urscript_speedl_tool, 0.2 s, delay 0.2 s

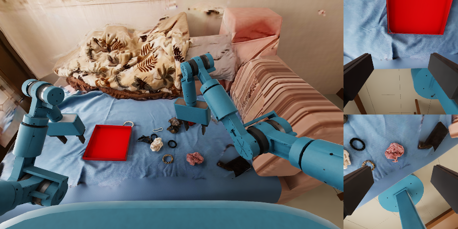R 115 591 452, 21 97 -9, 87 -23 -45, 72. L -429 622 409, -2 100 2, 100 2 3, 72. Base. Camera 859, 1 74 68, 100 -1 0

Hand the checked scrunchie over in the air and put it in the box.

speedl(in_tool([0.003, -0.006, 0.045, 0.17, -0.05, 0.21]), a=5) # right
rq_move(0) # right
speedl(in_tool([0.000, 0.000, 0.000, 0.00, 0.00, 0.00]), a=5) # left
rq_move(0) # left
set_base([0.000, 0.000, 0.00])
